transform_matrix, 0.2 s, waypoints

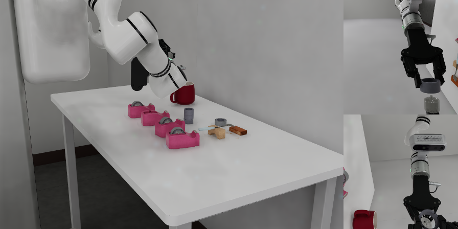R 359 23 243, 36 93 3, 3 -5 100, 34. L 411 63 242, 48 -86 -17, -8 15 -98, 3. Camera -184 -1149 440, 42 86 -29, 90 -44 0
right matrix: -0.931 0.030 0.364 0.359 0.362 -0.046 0.931 0.023 0.045 0.998 0.032 0.243; gripper: 0.034
left matrix: -0.872 -0.081 0.483 0.411 -0.489 0.154 -0.858 0.063 -0.005 -0.985 -0.175 0.242; gripper: 0.003

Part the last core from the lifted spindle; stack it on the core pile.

right matrix: -0.931 0.027 0.365 0.359 0.363 -0.049 0.930 0.023 0.043 0.998 0.036 0.243; gripper: 0.000
left matrix: -0.876 -0.086 0.474 0.405 -0.481 0.152 -0.863 0.070 0.002 -0.985 -0.174 0.245; gripper: 0.000
